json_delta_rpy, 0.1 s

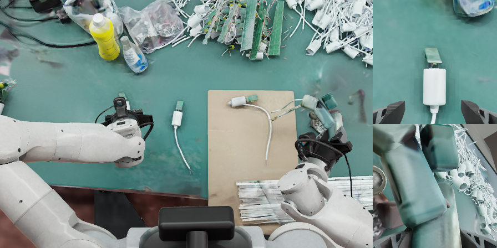R 335 -383 150, 74 -51 -44, 0 -65 76, 35. L 409 190 79, 57 11 -81, 19 -98 0, 45. Camera -5 16 1353, 29 0 -96, 0 -100 0

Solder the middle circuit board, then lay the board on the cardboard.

{"right": {"grip": 0.00}, "left": {"position": {"x": 8.3, "y": 0.6, "z": -11.0}, "rotation": {"roll": -0.1, "pitch": 0.0, "yaw": -0.1}}}
